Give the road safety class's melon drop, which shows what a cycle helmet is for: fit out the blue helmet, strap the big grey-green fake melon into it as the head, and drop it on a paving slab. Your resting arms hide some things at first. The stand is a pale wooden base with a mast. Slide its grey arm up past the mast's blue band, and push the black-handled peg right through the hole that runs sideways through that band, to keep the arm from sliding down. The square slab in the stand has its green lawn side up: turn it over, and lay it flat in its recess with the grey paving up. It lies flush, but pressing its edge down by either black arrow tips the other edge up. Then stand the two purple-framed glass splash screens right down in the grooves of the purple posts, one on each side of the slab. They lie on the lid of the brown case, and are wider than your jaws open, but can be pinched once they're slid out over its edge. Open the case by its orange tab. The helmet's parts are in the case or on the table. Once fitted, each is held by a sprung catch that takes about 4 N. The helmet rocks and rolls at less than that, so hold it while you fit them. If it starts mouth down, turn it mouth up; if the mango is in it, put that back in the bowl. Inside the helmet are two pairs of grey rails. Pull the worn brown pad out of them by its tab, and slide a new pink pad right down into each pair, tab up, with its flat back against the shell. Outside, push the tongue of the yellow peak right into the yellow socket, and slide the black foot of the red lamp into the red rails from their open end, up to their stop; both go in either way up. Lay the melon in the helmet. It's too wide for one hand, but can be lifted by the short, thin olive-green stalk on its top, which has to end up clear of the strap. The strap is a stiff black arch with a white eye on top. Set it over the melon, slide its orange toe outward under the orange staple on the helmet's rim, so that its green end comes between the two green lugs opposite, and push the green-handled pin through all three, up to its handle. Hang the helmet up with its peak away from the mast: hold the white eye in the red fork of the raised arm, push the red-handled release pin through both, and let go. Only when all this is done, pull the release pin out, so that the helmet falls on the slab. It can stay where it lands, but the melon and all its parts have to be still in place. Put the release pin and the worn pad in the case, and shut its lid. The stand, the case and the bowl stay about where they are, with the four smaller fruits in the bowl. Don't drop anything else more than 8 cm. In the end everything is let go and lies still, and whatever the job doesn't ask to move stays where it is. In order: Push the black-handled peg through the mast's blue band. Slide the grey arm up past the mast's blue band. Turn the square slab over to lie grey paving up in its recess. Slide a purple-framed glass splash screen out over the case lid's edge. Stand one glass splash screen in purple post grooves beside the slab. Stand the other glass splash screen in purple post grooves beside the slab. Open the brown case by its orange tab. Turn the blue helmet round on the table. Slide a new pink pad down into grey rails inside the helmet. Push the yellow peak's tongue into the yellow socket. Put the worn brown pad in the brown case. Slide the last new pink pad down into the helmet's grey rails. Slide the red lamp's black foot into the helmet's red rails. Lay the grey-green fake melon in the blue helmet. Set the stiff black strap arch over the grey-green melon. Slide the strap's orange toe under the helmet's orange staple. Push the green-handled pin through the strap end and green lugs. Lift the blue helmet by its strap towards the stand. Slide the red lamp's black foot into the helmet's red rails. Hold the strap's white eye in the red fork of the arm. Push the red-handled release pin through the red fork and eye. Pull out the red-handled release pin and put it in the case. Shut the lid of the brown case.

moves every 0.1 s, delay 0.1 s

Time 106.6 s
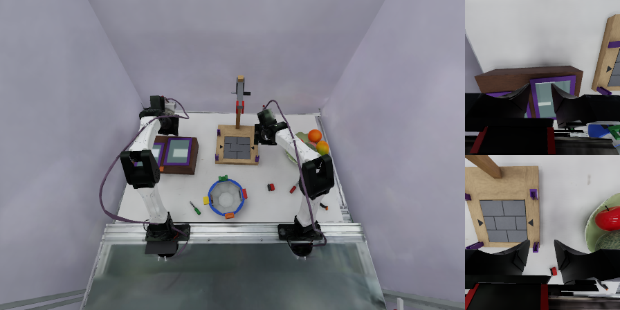C560 R541714396502584553600501495060 L423713409507586550599499489050

L514504510498495502500
L516504509498496502500
L514503508499496501500
L509503507499496501500
